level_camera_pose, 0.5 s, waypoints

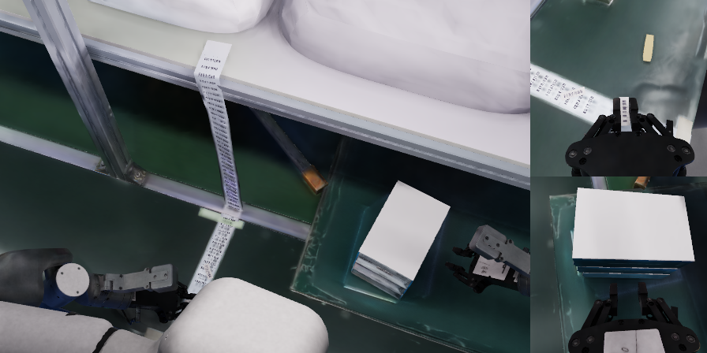R 344 1125 370, -59 67 45, 48 -15 86, 23. L -142 1252 329, 80 60 6, 8 0 -100, 10. Camera 1279, 0 90 43, 100 0 0
R586781343441567545548485586023 L464813332580560506508500400010

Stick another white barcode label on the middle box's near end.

R586781343441567545548485586024 L465810333580559507508500400000
